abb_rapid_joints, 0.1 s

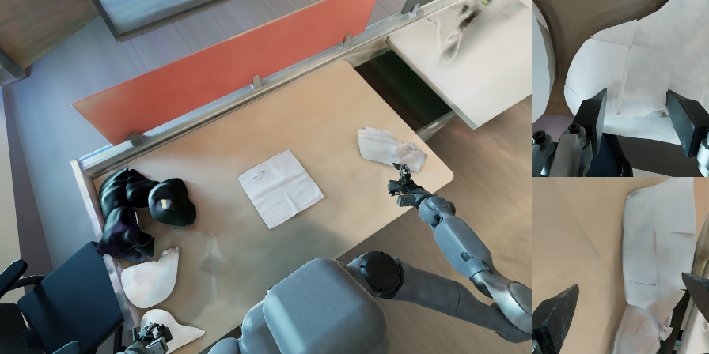R joints -150 50 91 109 -11 3 -11, 234 -688 80, 71 -33 -62, 56 -26 79, 88. L joints 29 39 43 -131 -6 -3 30, 190 465 61, 22 -1 -98, -97 7 -22, 48. Camera 114 52 1155, 34 -20 -92, -51 -86 0
T_ROB_R: MoveAbsJ [-149.7,50.1,91.2,108.6,-11.0,2.7,-10.6], vmax, fine, tool0;
T_ROB_R: g_MoveTo 87.7;
T_ROB_L: MoveAbsJ [29.5,39.0,42.9,-131.1,-5.6,-2.6,29.8], vmax, fine, tool0;
T_ROB_L: g_MoveTo 48.3;

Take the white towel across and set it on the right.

T_ROB_L: MoveAbsJ [29.8,38.9,43.7,-130.9,-5.4,-3.0,29.5], vmax, fine, tool0;
T_ROB_L: g_MoveTo 6.1;
